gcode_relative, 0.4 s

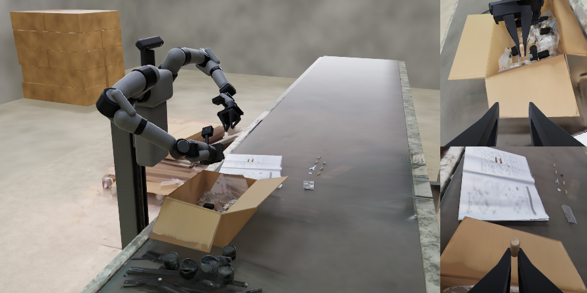R 360 -125 200, 17 87 -46, 93 1 36, 6. L 345 18 279, 21 -85 -49, -87 6 -49, 28. Camera 903 -1660 839, -32 89 -34, 94 34 0

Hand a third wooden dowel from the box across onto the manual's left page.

T1 G91 G1 X5.6 Y31.8 Z13.1 A7.0 B-4.1 C0.8 S0.0
T2 G91 G1 X2.1 Y-17.5 Z-4.2 A-0.7 B-0.5 C-0.3 S35.6
